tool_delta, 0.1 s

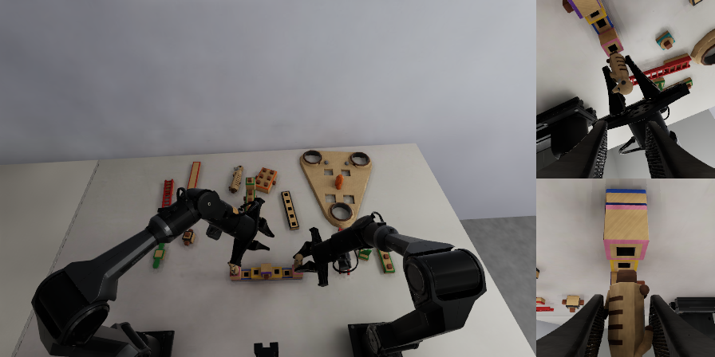R 70 791 303, -71 71 -4, 5 -1 -100, 32. L -23 644 306, 58 82 1, 34 -26 90, 27. Camera 887, -2 79 62, 100 3 0

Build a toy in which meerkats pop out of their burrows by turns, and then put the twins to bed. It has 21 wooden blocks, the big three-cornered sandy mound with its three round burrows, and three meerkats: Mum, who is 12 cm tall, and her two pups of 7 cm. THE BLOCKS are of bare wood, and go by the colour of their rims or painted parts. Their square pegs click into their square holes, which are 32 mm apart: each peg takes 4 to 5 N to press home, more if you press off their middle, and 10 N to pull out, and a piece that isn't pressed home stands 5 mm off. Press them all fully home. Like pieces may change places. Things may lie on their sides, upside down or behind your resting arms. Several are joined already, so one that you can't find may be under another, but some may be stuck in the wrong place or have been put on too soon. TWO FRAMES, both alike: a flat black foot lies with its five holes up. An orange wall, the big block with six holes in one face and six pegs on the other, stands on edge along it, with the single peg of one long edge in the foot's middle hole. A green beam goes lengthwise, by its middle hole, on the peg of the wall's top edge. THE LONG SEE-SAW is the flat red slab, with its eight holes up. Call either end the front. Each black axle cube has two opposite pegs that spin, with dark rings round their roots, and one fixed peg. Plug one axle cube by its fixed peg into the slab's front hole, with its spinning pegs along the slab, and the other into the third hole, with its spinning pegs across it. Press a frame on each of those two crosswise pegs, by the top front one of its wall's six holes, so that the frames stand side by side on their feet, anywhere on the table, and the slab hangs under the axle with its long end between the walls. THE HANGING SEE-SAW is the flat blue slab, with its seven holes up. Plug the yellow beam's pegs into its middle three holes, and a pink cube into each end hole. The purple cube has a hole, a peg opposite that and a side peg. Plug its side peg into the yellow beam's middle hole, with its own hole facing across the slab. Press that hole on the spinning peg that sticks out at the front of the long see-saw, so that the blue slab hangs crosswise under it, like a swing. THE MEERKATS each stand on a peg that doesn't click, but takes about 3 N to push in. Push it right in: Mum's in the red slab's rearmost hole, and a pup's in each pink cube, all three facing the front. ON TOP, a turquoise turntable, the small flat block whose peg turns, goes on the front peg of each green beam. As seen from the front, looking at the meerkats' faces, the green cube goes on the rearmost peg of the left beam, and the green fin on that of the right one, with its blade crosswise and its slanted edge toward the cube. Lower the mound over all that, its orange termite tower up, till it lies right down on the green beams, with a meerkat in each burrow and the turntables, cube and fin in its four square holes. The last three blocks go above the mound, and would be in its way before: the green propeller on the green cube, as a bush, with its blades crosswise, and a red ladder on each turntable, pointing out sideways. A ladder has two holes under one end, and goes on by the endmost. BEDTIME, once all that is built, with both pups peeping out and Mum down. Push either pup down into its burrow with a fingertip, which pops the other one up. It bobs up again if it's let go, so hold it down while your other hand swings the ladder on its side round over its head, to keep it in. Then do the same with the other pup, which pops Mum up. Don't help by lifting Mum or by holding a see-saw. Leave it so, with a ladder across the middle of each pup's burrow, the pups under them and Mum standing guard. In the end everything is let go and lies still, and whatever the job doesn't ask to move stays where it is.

R506499502501501503468 L501498538508512503499
